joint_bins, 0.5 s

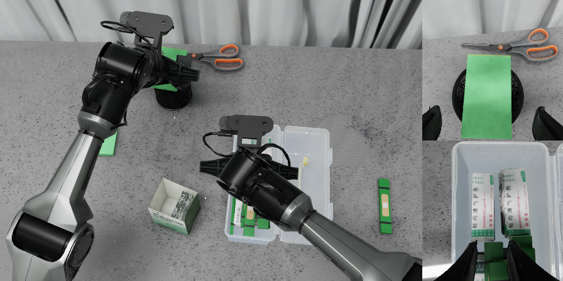R joints 45 106 -92 -24 67 55, 342 -37 76, 46 -8 -89, -7 -100 6, 23. L joints -21 116 -124 7 65 -15, 513 137 163, 66 -10 -75, -15 -99 0, 75. Camera 3 5 859, 45 4 -89, 4 -100 -2

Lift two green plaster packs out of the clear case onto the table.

124 139 119 136 131 119 61 128 128 128 128 128 128 191
